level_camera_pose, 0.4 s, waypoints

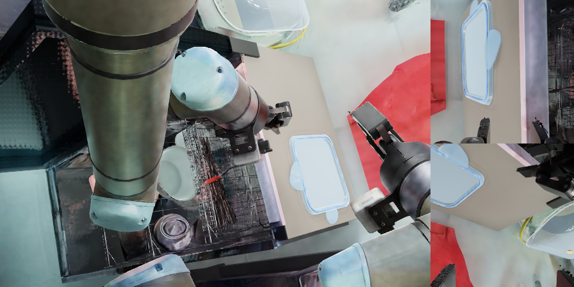R 577 282 272, 41 55 72, -86 -2 51, 88. L 563 483 343, 88 43 19, -42 90 -10, 39. Camera 1222, 62 68 39, 74 -67 0
R644571318541555572414498551088 L641621336588543519458590490039

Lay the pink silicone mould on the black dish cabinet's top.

L633660337585547524455588487045
